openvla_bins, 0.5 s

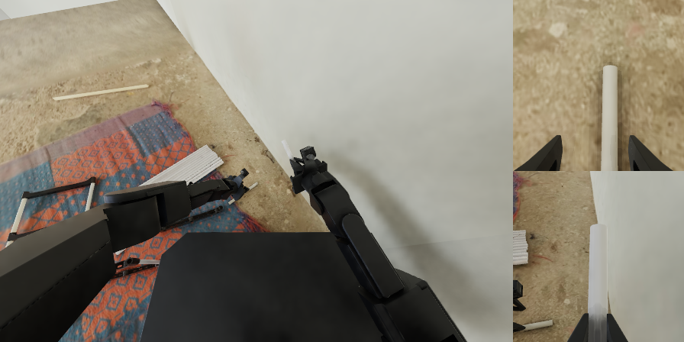R 117 -29 505, -32 -57 75, 91 -42 7, 11. L -59 76 794, 49 2 87, 64 67 -38, 45. Base. Camera 771, 0 -49 -87

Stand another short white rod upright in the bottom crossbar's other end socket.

128 128 128 128 128 128 0 127 133 139 129 128 127 117 128 128 128
